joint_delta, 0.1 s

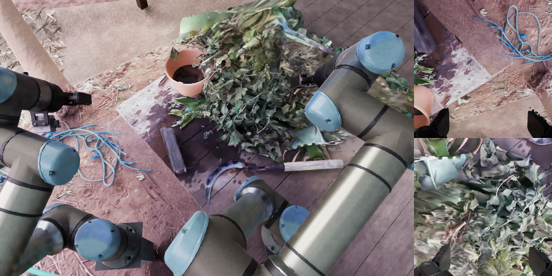R joints 44 -128 111 -95 -70 -41, 373 -363 426, 48 0 -88, 0 100 1, 88. L joints 66 -130 115 -104 -78 -20, 365 350 420, 50 1 -86, -1 100 1, 87. Camera -106 -32 1031, 47 -2 -88, -6 -100 -1

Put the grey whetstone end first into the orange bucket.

L298422588538617290500
